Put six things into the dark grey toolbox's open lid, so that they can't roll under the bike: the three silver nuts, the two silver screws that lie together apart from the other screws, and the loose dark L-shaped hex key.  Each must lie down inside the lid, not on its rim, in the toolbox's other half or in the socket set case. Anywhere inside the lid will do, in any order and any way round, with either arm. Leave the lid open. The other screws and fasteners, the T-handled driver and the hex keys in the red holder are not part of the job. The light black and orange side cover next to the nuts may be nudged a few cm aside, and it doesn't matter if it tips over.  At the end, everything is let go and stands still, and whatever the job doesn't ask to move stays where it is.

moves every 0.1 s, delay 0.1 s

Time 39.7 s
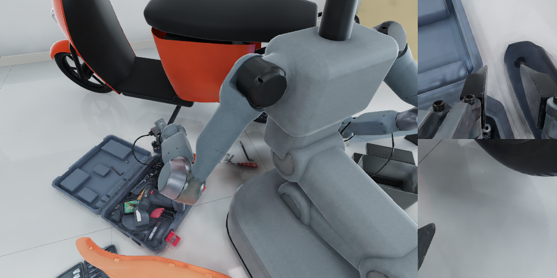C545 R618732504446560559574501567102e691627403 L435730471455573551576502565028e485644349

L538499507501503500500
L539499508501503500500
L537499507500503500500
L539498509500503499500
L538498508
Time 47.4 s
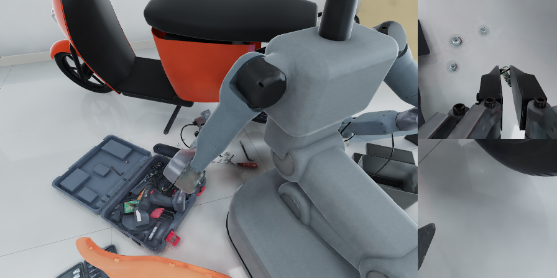C545 R618732504446560559574501567102e691627403 L479729487462573557584501555010e483647361

L464501491500497501492e495494490
L464503491500497501492
L462503491
L462502492499497500492
L462501491499497500492
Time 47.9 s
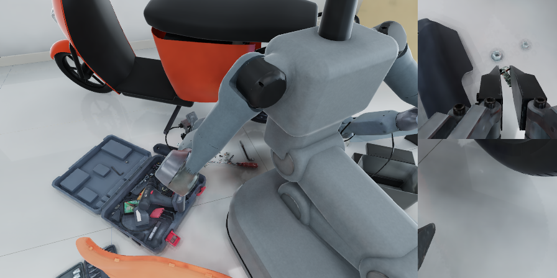C545 R618732504446560559574501567102e691627403 L461730482459573554581501559010e479642357

L463500493500497500492
L461501492500497501492
L462501493500497501492
L461501493500497500492e497496496
L461500493500497500492e497497497
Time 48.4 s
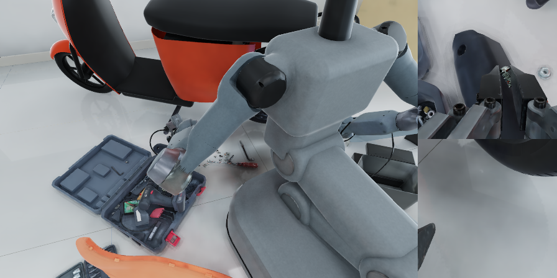C545 R618732504446560559574501567102e691627403 L444730479457573553578501562010e474638356

L461502490500497501492
L462503490499497500492
L462502491499497500492
L460499493500497501492
L461501492500497501492
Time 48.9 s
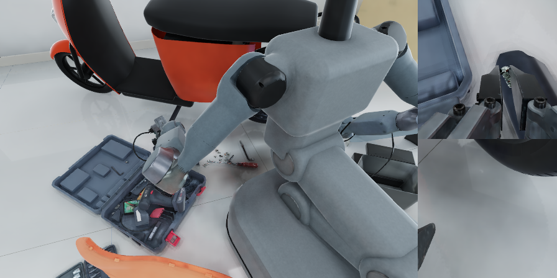C545 R618732504446560559574501567102e691627403 L426731474455574550575501566010e472636355

L461501492500497500492
L461504491
L461506491500497501492
L462509490499497501492e500503508
L466514493
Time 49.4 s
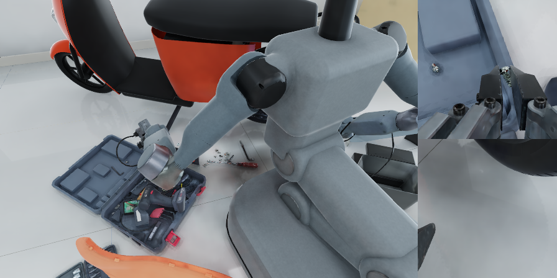C545 R618732504446560559574501567102e691627403 L408733470453574549573501568010e469634358

L467519493500497500492
L473524493
L481526494
L486524495
L488519496
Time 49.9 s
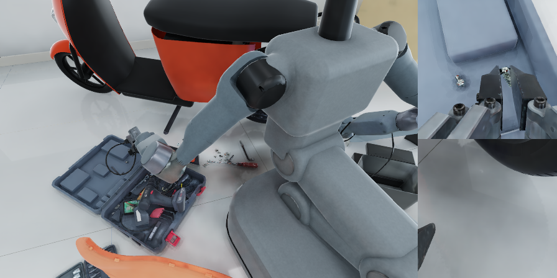C545 R618732504446560559574501567102e691627403 L397744468452574548572501570010e471637366

L490514497
L493512498
L495510499
L497509499
L497507499
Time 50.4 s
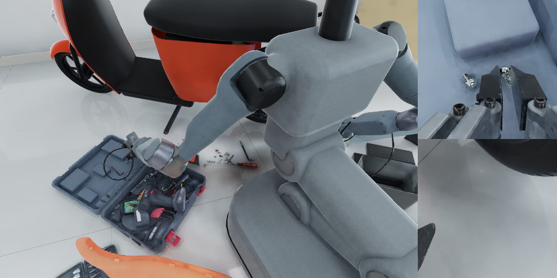C545 R618732504446560559574501567102e691627403 L394751467452574547571501570010e472639371

L497507500
L498507501
L498507500
L498504500
hold
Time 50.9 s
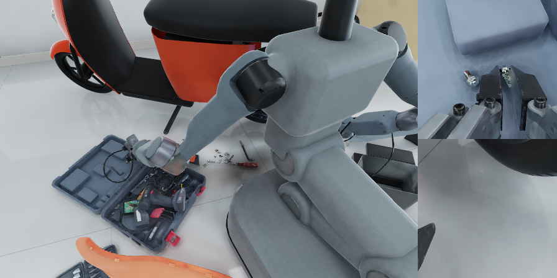C545 R618732504446560559574501567102e691627403 L393753467452574547571501570010e473640374

hold
hold
hold
hold
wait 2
L500500500500500500522
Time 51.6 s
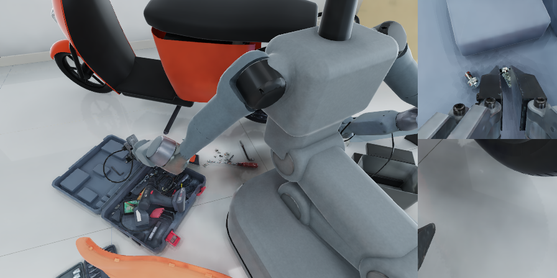C545 R618732504446560559574501567102e691627403 L393753467452574547571501570010e473640374

L500500500500500500522
L500500500500500500517
L500500500500500500505
hold
hold
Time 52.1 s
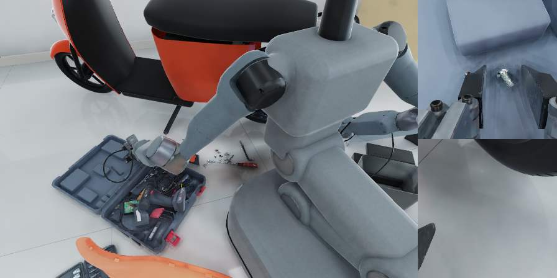C545 R618732504446560559574501567102e691627403 L393753467452574547571501570030e472639372

hold
L507479503
L513458506
L524450516
L535455522
L540471522501503499500
L536481520
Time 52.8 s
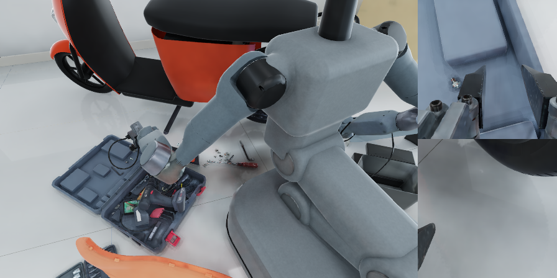C545 R618732504446560559574501567102e691627403 L405733474452574547571502570030e471637363

L533487516e510508496
L535492517e513512499
L535495517502500500500
L534497516
L535498516
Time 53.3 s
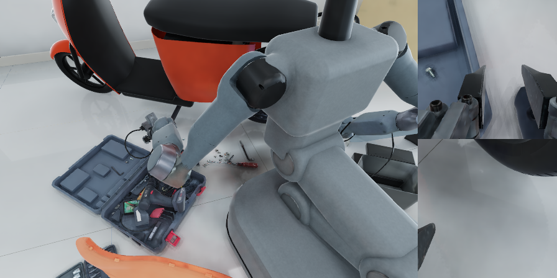C545 R618732504446560559574501567102e691627403 L420730481451573548571502570030e475641363

L535498517500502500500
L535498517
L534498516
L535497518
L534497518
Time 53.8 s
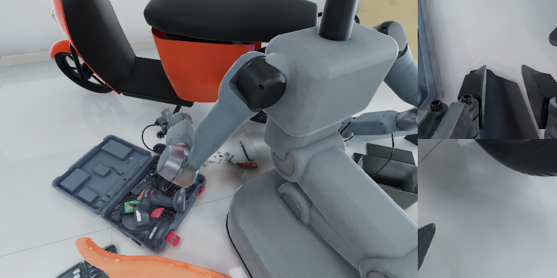C545 R618732504446560559574501567102e691627403 L437730489452573548572502569030e481646367

L534499518
L533501518
L533503517
L531509516
L528515513500501500500
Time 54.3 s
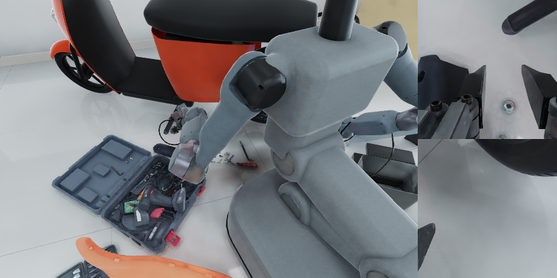C545 R618732504446560559574501567102e691627403 L454731498452573549573501569030e488651373

L524516510
L516512506e515507508
L511511505e514506506
L507514502
L505514500
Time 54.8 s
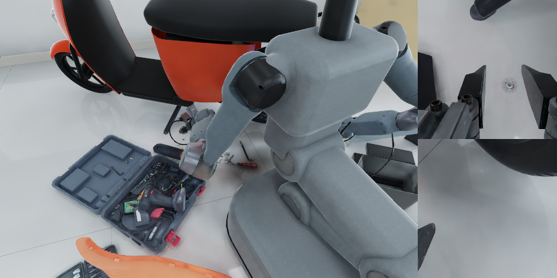C545 R618732504446560559574501567102e691627403 L462737502453573550573501568030e495655378

L505510501
L505508502
L504507502
L503506501
L503506501
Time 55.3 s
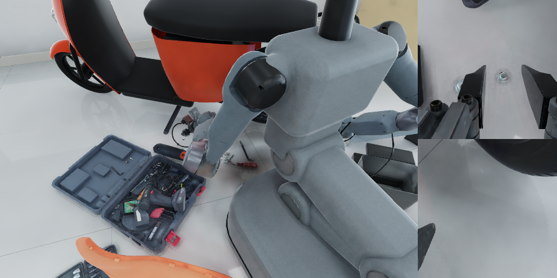C545 R618732504446560559574501567102e691627403 L464741503453573549573501568030e497655381

L504507502
L502504501
hold
hold
hold
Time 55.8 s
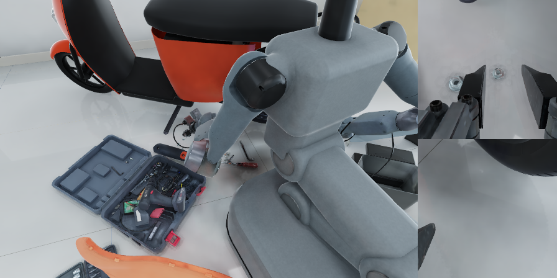C545 R618732504446560559574501567102e691627403 L466743504453573549573501568030e498656382

hold
L497510502500500500492
L494518503500500500492
L495520502500500500494
L496517501
L497513501
L497510501
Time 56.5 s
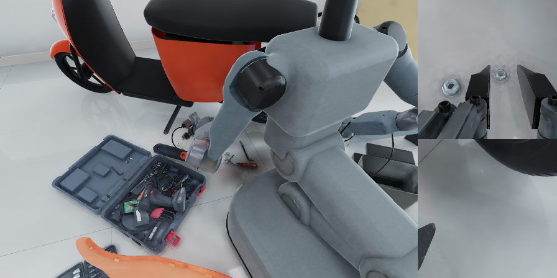C545 R618732504446560559574501567102e691627403 L463751505453573550573501568023e499656386

L498508502
L499508502
L499505501
L499505500e495497506
L500507501e495497507
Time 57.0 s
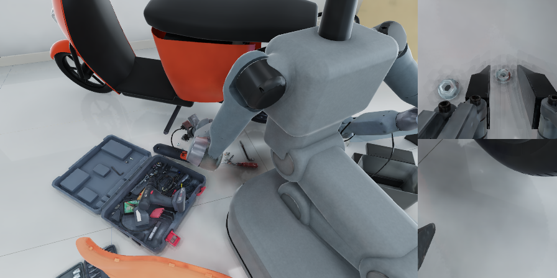C545 R618732504446560559574501567102e691627403 L463754506453573550573500568023e499656388

L498506500
L499504499
hold
hold
hold
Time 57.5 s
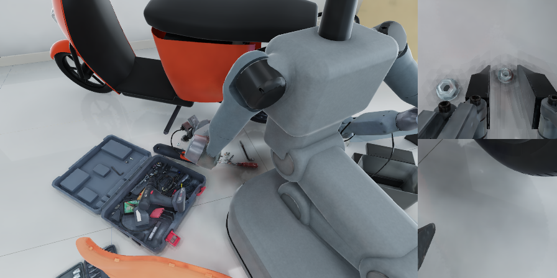C545 R618732504446560559574501567102e691627403 L462755506453573550573501568023e498655390

hold
L501500500500500500478
L501500500500500500478
L501500500500500500488
L500500500500500500491
L500500500500500500491
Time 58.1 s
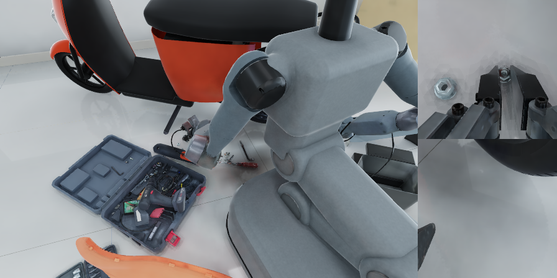C545 R618732504446560559574501567102e691627403 L462755506453573550573501568011e498655389

L500500500500500500491
L500478500
L500456500
L500464504
L503486504
L502501498
L500502498
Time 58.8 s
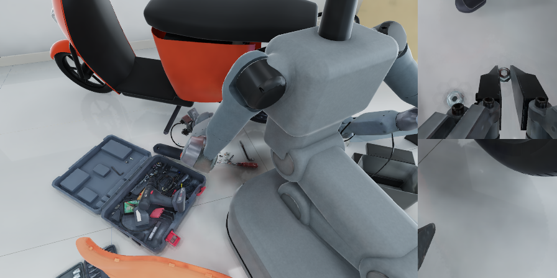C545 R618732504446560559574501567102e691627403 L462744507453572550573501568011e495654385

hold
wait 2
L496486497
L492472495
L484466495
L481469493
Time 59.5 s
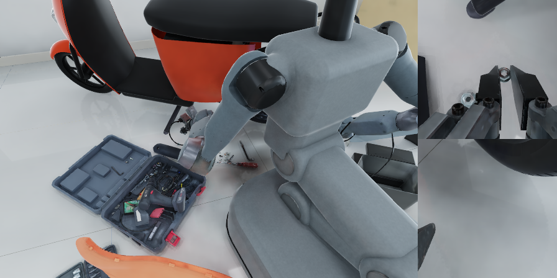C545 R618732504446560559574501567102e691627403 L459736504453573550573501568011e491653381

L474479488
L471486487
L470490485
L469494485500499500491
L468498485e492494488
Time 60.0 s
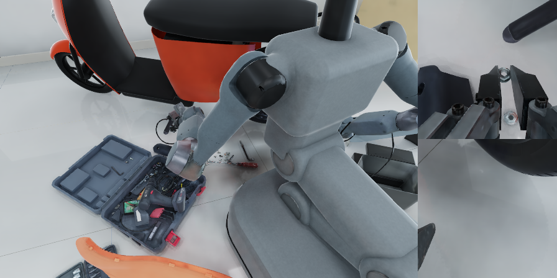C545 R618732504446560559574501567102e691627403 L444729497453573550573501568011e483648373

L468500484
L466502481
L466503481
L467503482499499500491
L466503482
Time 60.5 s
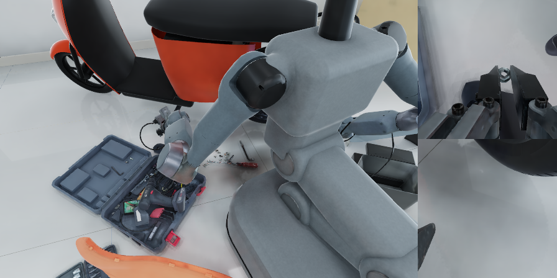C545 R618732504446560559574501567102e691627403 L428730489453573549573501569011e478644368

L466503483
L465503483
L466506484500498500491
L467509484
L468511484
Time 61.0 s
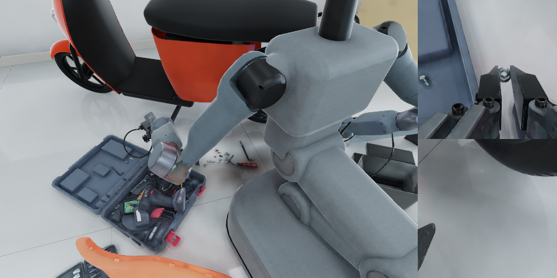C545 R618732504446560559574501567102e691627403 L412733481453573549572500569011e474640366

L470518485
L473523487
L478526488
L486517492
L491515495
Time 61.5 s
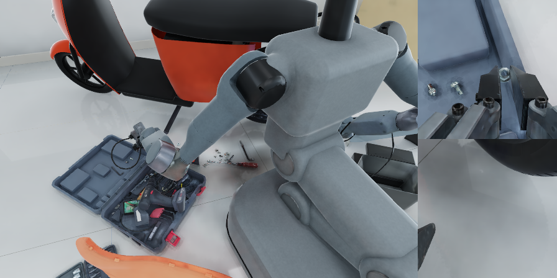C545 R618732504446560559574501567102e691627403 L400743475452573548572501570011e473640370

L494515499
L495516498
L495513498
L496510499
L497508499499500500491
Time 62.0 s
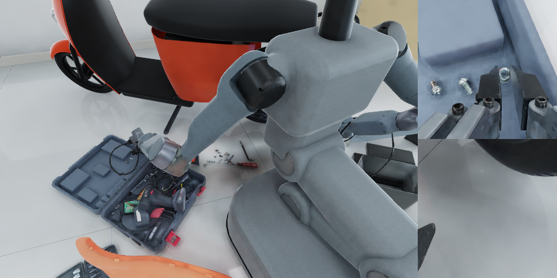C545 R618732504446560559574501567102e691627403 L398750474452573548572501570011e474641374

L497507499
L498506501
L498507500
L498506500
L499503500
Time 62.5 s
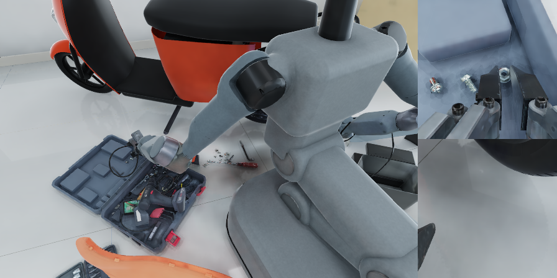C545 R618732504446560559574501567102e691627403 L397753473452574547571502570011e475642377

hold
L500499503
L500499503
L500499502
hold
